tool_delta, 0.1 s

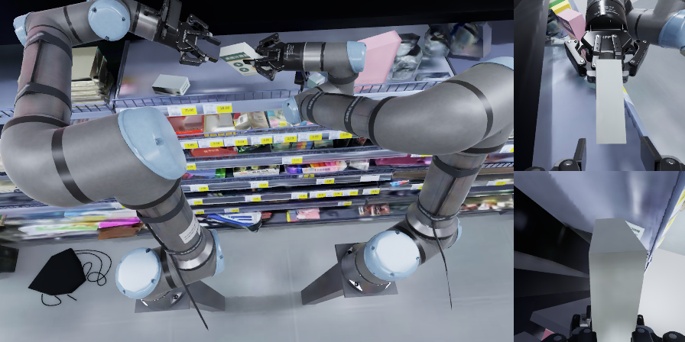R -33 600 689, -95 20 25, -16 35 -92, 23. L -127 585 699, 85 52 6, -15 34 -93, 52. Camera 764, -1 89 46, 100 1 0

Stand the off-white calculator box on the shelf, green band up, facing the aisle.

R499500497501497500477 L500499502500500500499
